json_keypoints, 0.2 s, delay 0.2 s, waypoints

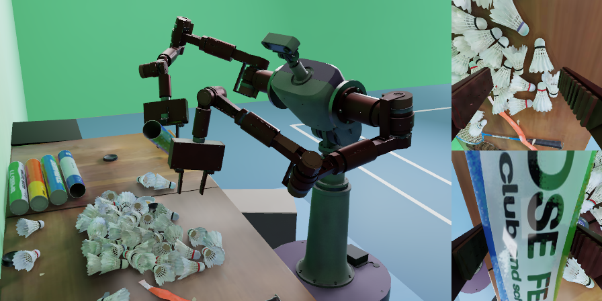R 623 -239 220, 25 49 -83, 76 -63 -14, 65. L 719 84 179, 17 -5 -98, -94 28 -18, 64. Base. Camera 1464 1356 845, -53 -77 -34, -82 57 0
{"right": {"points": [592.8, -297.5, 320.6, 590.1, -211.6, 226.6, 655.4, -265.4, 214.4]}, "left": {"points": [698.6, 89.6, 296.8, 679.4, 95.3, 171.3, 758.4, 71.7, 186.1]}, "base": [0.0, 0.0, 0.000]}

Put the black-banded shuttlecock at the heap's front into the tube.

{"right": {"points": [594.6, -299.3, 320.9, 594.8, -216.5, 225.6, 655.0, -265.9, 215.1]}, "left": {"points": [710.0, 95.9, 218.7, 669.3, 102.1, 98.5, 752.0, 89.0, 99.0]}}
